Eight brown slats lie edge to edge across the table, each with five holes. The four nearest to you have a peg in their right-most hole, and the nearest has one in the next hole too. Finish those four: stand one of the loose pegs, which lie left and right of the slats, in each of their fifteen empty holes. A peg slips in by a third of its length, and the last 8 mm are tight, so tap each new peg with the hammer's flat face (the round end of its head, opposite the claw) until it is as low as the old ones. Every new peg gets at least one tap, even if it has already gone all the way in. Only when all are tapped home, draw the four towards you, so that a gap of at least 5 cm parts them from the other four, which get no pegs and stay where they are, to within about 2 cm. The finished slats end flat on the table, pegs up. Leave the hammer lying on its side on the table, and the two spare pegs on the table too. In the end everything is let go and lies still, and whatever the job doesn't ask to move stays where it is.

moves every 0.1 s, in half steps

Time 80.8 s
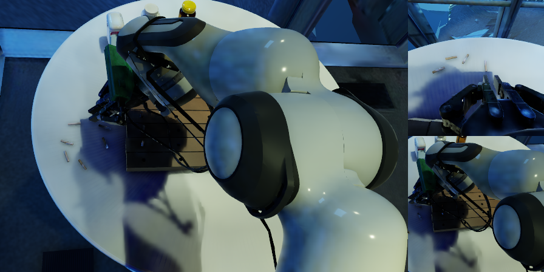C559 R474708374434573486479500598018e545583296

R480500488497494510500
R481496489497496510500
R483492488496496508500
R484490487498496507500
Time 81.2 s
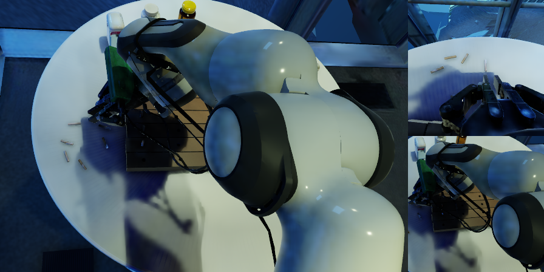C559 R474709374433573485479500598018e545585297

R484490487498494507500
R484490487498494507500
R486490488498496507500
R491494492
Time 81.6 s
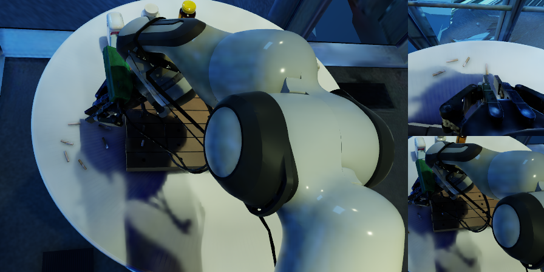C559 R472708373431571484477500597018e545585297

R496498495
hold
hold
hold
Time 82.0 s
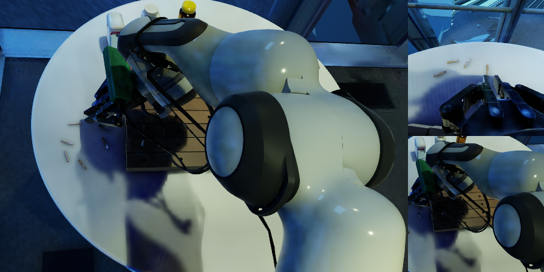C559 R472708372431570483477500597018e545585297

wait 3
R486502498
R473506495
R473506495
R472512497
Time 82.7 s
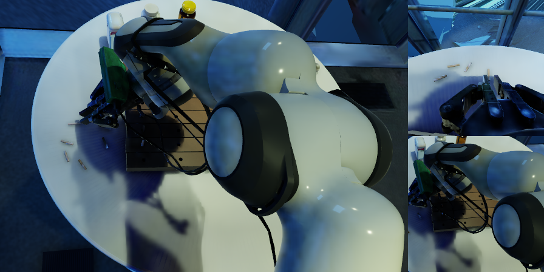C559 R469708371430569482476501597018e545585297

R474516500
R478516502
R484520505503502495500
R486522508503504495500
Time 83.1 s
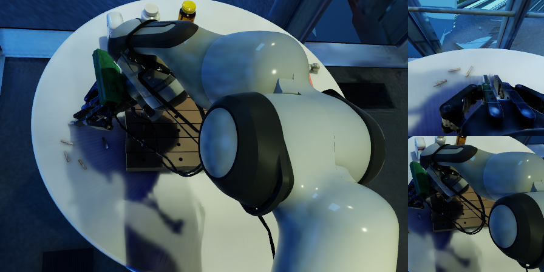C559 R466709369430568481475501597018e544586298

R492524509503504495500
R496522511503504495500
R497520512503504495500
R497518512503504495500
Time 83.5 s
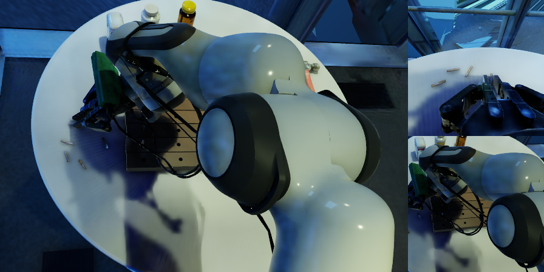C559 R465711369430568481475502597018e543587298

R499516511503504495500
R499516511503504495500
R499516511503502495500
R499514511505502493500
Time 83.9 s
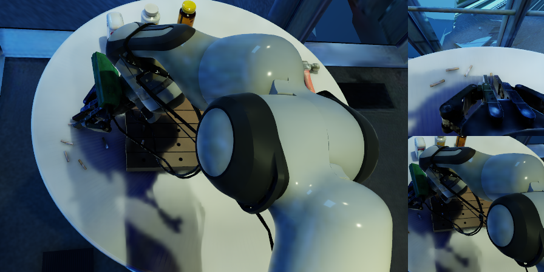C559 R465712369429568481476502597018e543588299

R497514510505502493500
R499512508505502493500
R499512508505502493500
R500512510505502493500
R500512510505502493500
